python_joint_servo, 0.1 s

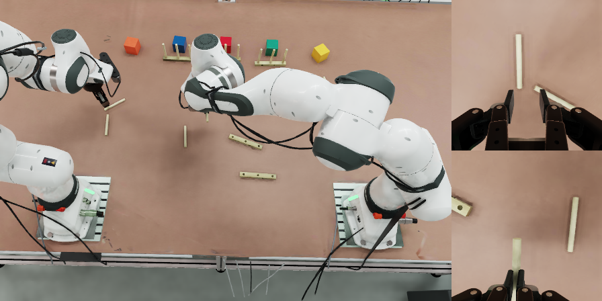R joints 94 39 -39 -98 32 127 -145, 319 64 102, -3 3 -100, -11 99 3, 8. L joints -7 -5 -3 -162 -2 157 47, 363 459 74, 0 0 -100, -82 -58 0, 35. Camera -315 0 1169, 40 -1 -91, 2 -100 2
right.servo_j([1.645, 0.681, -0.681, -1.716, 0.563, 2.214, -2.533])
right.gripper.move(0.008)
left.servo_j([-0.125, -0.096, -0.047, -2.829, -0.039, 2.737, 0.815])
left.gripper.move(0.035)

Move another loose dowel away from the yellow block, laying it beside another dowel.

right.servo_j([1.612, 0.817, -0.643, -1.549, 0.554, 2.176, -2.535])
right.gripper.move(0.000)
left.gripper.move(0.036)
